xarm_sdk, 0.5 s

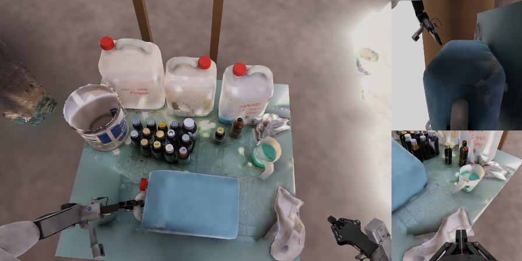R 270 -441 232, 64 53 -56, 65 -76 2, 0. L 285 176 123, 25 -97 3, 1 -3 -100, 24. Camera 146 -30 1109, 41 3 -91, 8 -100 0
right.set_servo_cartesian([269.8, -440.9, 231.9, 178.5, -55.6, 41.5])
right.set_gripper_position(0)
left.set_servo_cartesian([284.9, 176.4, 122.6, -88.1, 0.0, -165.3])
left.set_gripper_position(291)

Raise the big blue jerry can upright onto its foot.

right.set_servo_cartesian([271.9, -415.5, 215.9, 179.3, -56.0, 43.4])
left.set_servo_cartesian([283.9, 173.5, 118.8, -88.8, -0.1, -165.6])
left.set_gripper_position(0)
